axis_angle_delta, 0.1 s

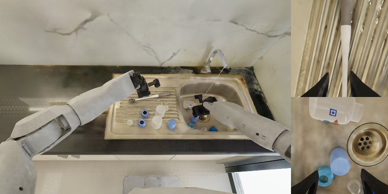R 546 -300 -88, 18 0 -98, 17 -98 3, 61. L 623 50 42, 18 -31 -93, -97 -23 -11, 30. Base. Head 0 60. Camera 159 59 812, 49 0 -87, 0 -100 0

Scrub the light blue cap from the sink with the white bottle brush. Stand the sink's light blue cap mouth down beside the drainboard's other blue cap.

right position: -1.0 0.3 -1.3; rotation: -0.17 0.72 0.67 1.1; gripper: 6.2
left position: 0.1 -0.1 -0.4; gripper: 3.0
base: 0.0 0.0 0.0
